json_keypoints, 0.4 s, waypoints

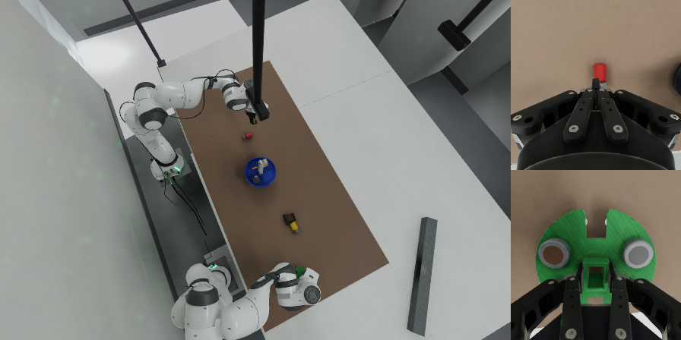R 403 -596 63, 0 0 -100, 98 -20 0, 33. L 561 333 176, -1 0 -100, -13 -99 0, 0. Camera 273 -331 1453, 13 28 -95, 91 -42 0
{"right": {"points": [402.5, -596.4, 183.0, 376.8, -590.8, 62.9, 428.9, -601.6, 63.0]}, "left": {"points": [561.9, 333.3, 296.2, 559.9, 322.8, 176.3, 562.4, 342.9, 176.2]}}

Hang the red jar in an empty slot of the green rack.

{"right": {"points": [401.8, -596.2, 208.8, 391.1, -594.4, 88.9, 410.6, -598.5, 88.8]}, "left": {"points": [562.0, 333.3, 296.2, 559.9, 322.9, 176.2, 562.4, 342.7, 176.1]}}
